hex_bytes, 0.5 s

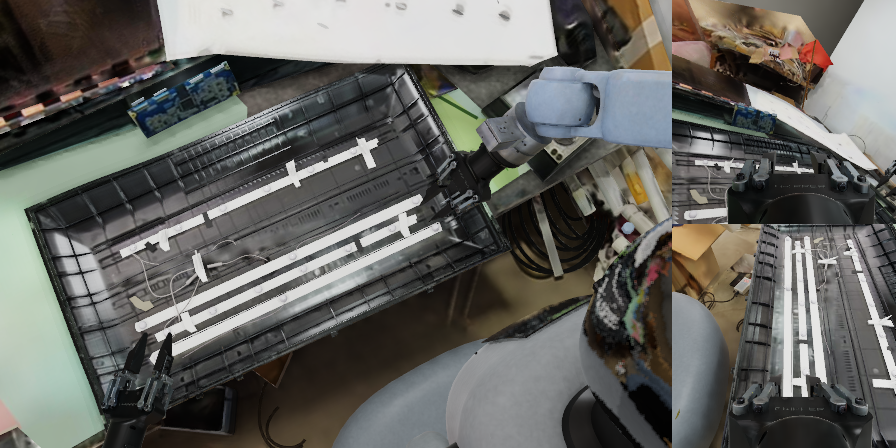R 153 1233 431, -54 80 -27, -43 1 90, 30. L -257 1124 198, 19 19 96, 88 -48 -8, 43. Camera 1350, 0 95 31, 100 0 0

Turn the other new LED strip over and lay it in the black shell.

7687F4740800800800B4080080080080080080091F
